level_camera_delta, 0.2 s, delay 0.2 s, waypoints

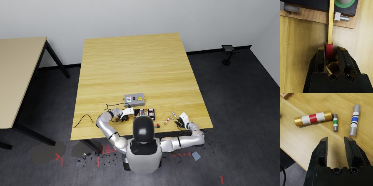R 286 1143 446, -53 63 57, 74 1 67, 25. L -116 1166 478, 42 91 6, 16 -1 -99, 20. Camera 1181, -1 85 53, 100 1 0

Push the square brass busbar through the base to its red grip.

R501500501501501499501 L504502504501499498501
